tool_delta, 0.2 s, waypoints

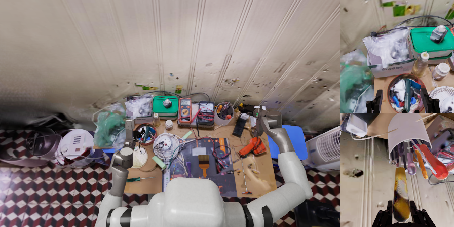R 430 1094 563, -28 69 67, -95 -8 -31, 32. L -206 1109 427, 7 59 80, 99 2 -10, 70. Camera 1361, -1 90 43, 100 1 0

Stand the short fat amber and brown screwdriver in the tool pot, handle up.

R462517511500496478468
